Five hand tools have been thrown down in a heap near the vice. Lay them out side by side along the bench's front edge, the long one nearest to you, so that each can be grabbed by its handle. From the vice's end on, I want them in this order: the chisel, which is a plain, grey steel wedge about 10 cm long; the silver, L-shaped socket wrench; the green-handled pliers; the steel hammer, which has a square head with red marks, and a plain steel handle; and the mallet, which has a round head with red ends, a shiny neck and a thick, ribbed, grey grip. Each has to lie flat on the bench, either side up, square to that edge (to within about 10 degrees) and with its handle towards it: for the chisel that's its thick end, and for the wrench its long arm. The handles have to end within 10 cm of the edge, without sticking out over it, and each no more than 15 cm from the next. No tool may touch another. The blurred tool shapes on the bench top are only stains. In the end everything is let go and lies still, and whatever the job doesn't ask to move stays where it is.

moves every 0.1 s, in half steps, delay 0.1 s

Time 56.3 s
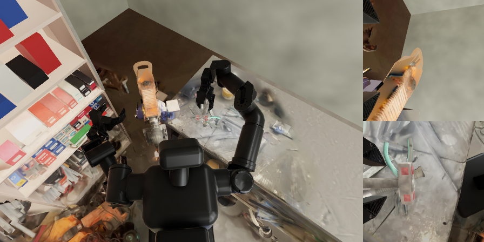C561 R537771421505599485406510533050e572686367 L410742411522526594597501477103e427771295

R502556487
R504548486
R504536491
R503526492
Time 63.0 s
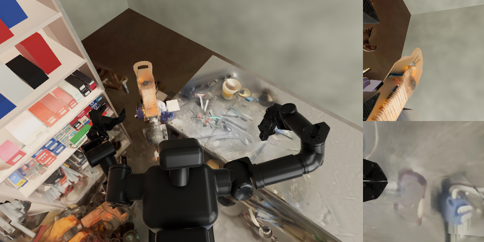C561 R627790378514598486579481442000e625683319 L410742411522526594597501477103e427771295

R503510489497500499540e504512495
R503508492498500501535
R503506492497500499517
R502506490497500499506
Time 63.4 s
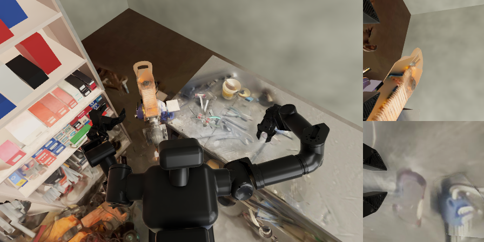C561 R627792378513598486579481442038e625684319 L410742411522526594597501477103e427771295

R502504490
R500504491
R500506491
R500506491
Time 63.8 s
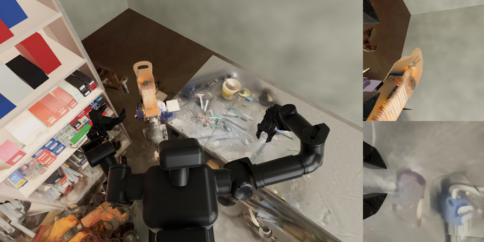C561 R627792378513598486579481442041e625684318 L410742411522526594597501477103e427771295

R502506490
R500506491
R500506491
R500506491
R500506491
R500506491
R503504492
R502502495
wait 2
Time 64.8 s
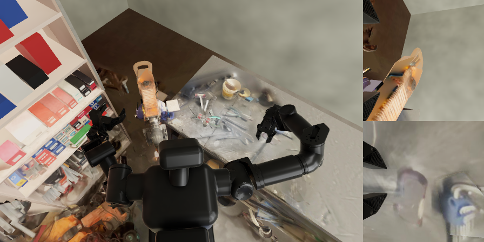C561 R627792377514598485579480442041e625684318 L410742411522526594597501477103e427771295

hold
R498480501
R494458506
R474438523504476500500
R457428534506454499500
R444440543507440501509
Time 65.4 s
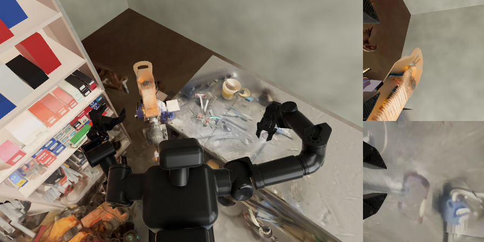C561 R624784378516598486585479451041e624682318 L410742411522526594597501477103e427771295

R442456544508432503508
R439472534504430503506
R439478534504430503500
R436482534505430504500
